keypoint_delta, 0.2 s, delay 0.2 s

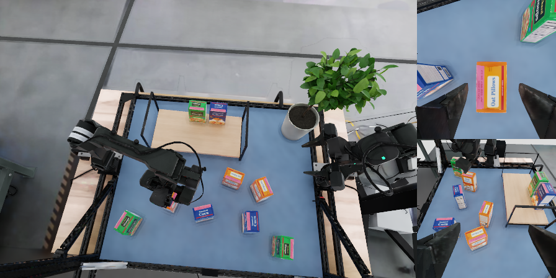R 308 672 225, -81 59 7, 9 0 100, 80. L -135 867 145, -13 94 -31, -93 -1 38, 60. Camera 1016, 1 92 39, 100 -2 0

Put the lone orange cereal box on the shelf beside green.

R500500500 L501511499495501502503501498
